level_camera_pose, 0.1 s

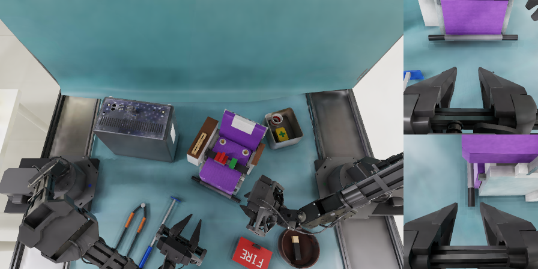R 134 775 127, -55 77 32, 47 -3 88, 28. L -26 804 76, 46 30 83, 87 0 -48, 27. Camera 860, 0 91 42, 100 0 0
R534694282445577532547497588028 L494701269546530583587500452027

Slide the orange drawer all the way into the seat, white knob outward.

R533685279443577529547501589028 L494701269546530583588500452029
